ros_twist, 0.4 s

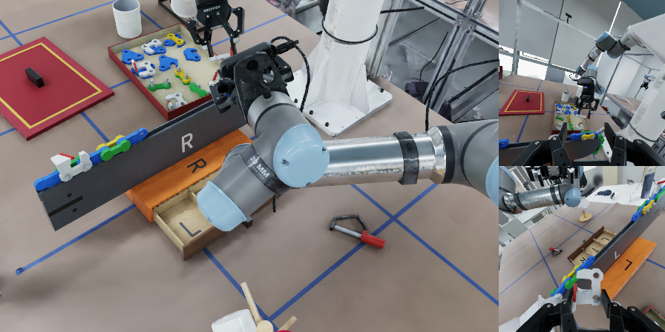R 328 -99 228, 23 65 -72, 70 -62 -34, 52. L 453 95 365, -41 -88 -23, -89 33 31, 69. Camera 936 621 904, -47 -46 -75, -75 66 7

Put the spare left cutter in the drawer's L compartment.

right_twist: {linear: {x: 0.126, y: 0.201, z: 0.129}, angular: {x: 0.67, y: -0.46, z: 0.20}}
right_gripper: {position: 0.012}
left_twist: {linear: {x: 0.000, y: 0.000, z: 0.000}, angular: {x: 0.00, y: 0.00, z: 0.00}}
left_gripper: {position: 0.069}
